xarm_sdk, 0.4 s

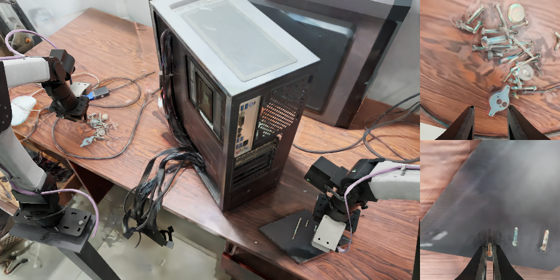R 143 -241 34, 0 1 -100, 24 97 1, 5. L 304 537 79, 17 2 -98, 7 -100 -1, 26. Camera -244 -18 827, 60 14 -79, 23 -97 0
right.set_servo_cartesian([142.9, -241.0, 34.4, 179.6, -0.1, 165.9])
right.set_gripper_position(45)
left.set_servo_cartesian([304.5, 536.7, 79.4, -179.4, -10.0, 3.9])
left.set_gripper_position(248)

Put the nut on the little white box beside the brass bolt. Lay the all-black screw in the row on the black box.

right.set_servo_cartesian([142.5, -242.5, 34.4, 180.6, -0.5, 165.9])
right.set_gripper_position(167)
left.set_servo_cartesian([241.5, 408.4, 72.4, -176.8, -13.5, -26.6])
left.set_gripper_position(237)
